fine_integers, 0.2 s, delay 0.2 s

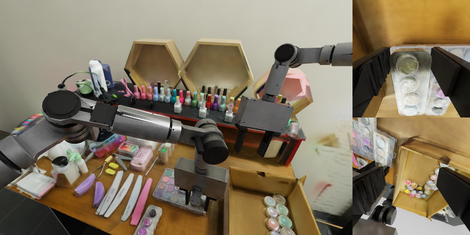R 520 -237 201, -25 20 -95, 0 -98 -21, 72. L 431 -67 55, 1 0 -100, 34 94 0, 52. Base. Camera 120 2 580, 84 0 -54, -1 -100 0
51963,-23670,20140,-29098,-329,3750,7200,43137,-6731,5533,5480,30855,34,5196,0,0,0

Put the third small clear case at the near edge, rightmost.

51949,-23694,20141,-29117,-312,3727,7191,43219,-6747,7306,5446,30844,11,4693,-1,12,-5
